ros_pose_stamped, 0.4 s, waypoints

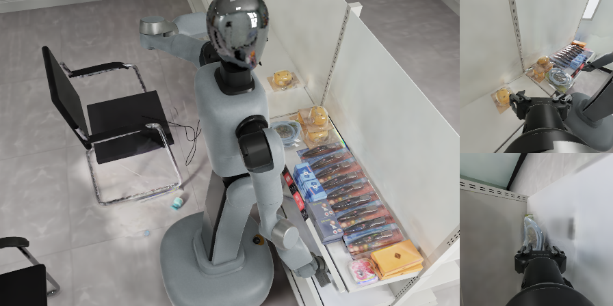R 437 -322 -288, 83 3 -56, -56 3 -83, 36. L 260 503 212, 53 -52 -67, -70 -72 -1, 102. Camera -308 -945 1432, 19 62 -76, 96 -29 0
right_pose: {position: {x: 0.4367, y: -0.3218, z: -0.2879}, orientation: {x: -0.620, y: 0.628, z: -0.316, w: 0.348}}
right_gripper: {position: 0.0356}
left_pose: {position: {x: 0.2595, y: 0.5030, z: 0.2121}, orientation: {x: 0.846, y: -0.346, z: 0.378, w: 0.151}}
left_gripper: {position: 0.1018}

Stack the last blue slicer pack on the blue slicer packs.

right_pose: {position: {x: 0.4513, y: -0.3228, z: -0.2768}, orientation: {x: -0.612, y: 0.623, z: -0.331, w: 0.358}}
left_pose: {position: {x: 0.2593, y: 0.5030, z: 0.2119}, orientation: {x: 0.846, y: -0.346, z: 0.378, w: 0.151}}
